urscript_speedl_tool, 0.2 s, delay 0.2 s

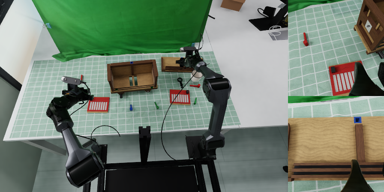R 281 869 730, 2 81 58, 100 0 -3, 34. L -291 712 421, 14 66 73, 98 1 -20, 25. Camera 951, 1 88 48, 100 -1 0

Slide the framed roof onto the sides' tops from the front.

speedl(in_tool([-0.006, -0.001, 0.042, 0.00, 0.00, 0.00]), a=5) # right
rq_move(165) # right
speedl(in_tool([0.000, 0.000, 0.000, 0.00, 0.00, 0.00]), a=5) # left
rq_move(189) # left
